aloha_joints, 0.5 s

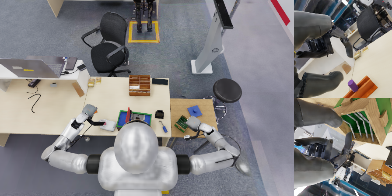R joints -25 -61 57 -78 49 -22 -26, 356 -369 94, 32 0 -95, 59 78 20, 23, tips 44 127 101, 41 156 116, 15 109 55, -1 115 59, -24 114 57. L joints -21 57 -34 -97 -55 -15 -2, 429 384 167, 36 26 -90, -86 47 -21, 35, tips 42 -119 94, 44 -151 129, 17 -105 64, 1 -110 63, -23 -110 63. Camera -118 -38 1402, 48 0 -88, 1 -100 0
[-0.369, 0.986, -0.601, -1.699, -0.956, -0.267, -0.036, 0.38, 0.042, -0.119, 0.094, 0.044, -0.151, 0.129, 0.017, -0.105, 0.064, 0.001, -0.110, 0.063, -0.023, -0.110, 0.063, -0.435, -1.066, 0.995, -1.365, 0.849, -0.392, -0.447, 0.24, 0.044, 0.127, 0.101, 0.041, 0.156, 0.116, 0.015, 0.109, 0.055, -0.001, 0.115, 0.059, -0.024, 0.114, 0.057]

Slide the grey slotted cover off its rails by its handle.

[-0.369, 0.986, -0.601, -1.699, -0.956, -0.267, -0.036, 0.44, 0.042, -0.119, 0.094, 0.044, -0.150, 0.129, 0.017, -0.105, 0.064, 0.001, -0.110, 0.063, -0.023, -0.110, 0.063, -0.554, -1.101, 0.993, -1.811, 0.889, -0.006, -0.325, 0.54, 0.048, 0.117, 0.110, 0.043, 0.171, 0.116, 0.015, 0.109, 0.055, -0.001, 0.115, 0.059, -0.024, 0.114, 0.057]
